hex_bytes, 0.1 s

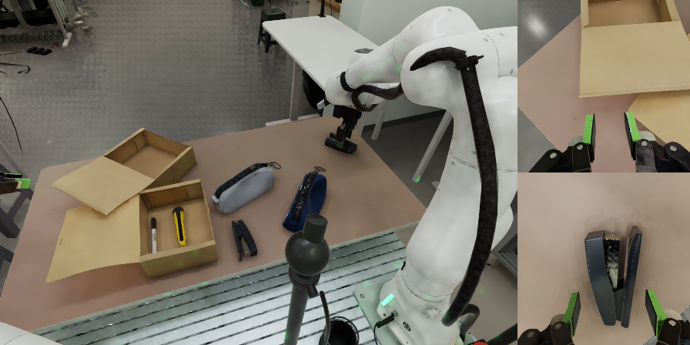R 323 703 903, 1 100 0, 58 0 81, 68. L -599 533 525, 34 70 62, 88 0 -48, 31. Camera 741, 0 69 72, 100 0 0

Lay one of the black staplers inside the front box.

7FF80480E8008008002E8800800800800800800A3F
